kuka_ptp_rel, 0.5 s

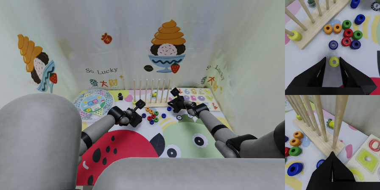R joints -10 11 -10 -63 -8 6 -39, 617 -114 23, 56 58 -59, 73 -69 0, 0. L joints -6 34 -35 -100 13 40 -15, 496 90 21, 41 -40 -82, -71 -70 -1, 39. Torso joints 698. Base. Camera 64 58 682, 69 1 -72, 1 -100 0

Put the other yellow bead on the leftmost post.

L: PTP_REL {A1 0.13, A2 -0.30, A3 0.01, A4 0.19, A5 0.02, A6 -0.33, A7 -0.15}
L: GRIP(0.0)
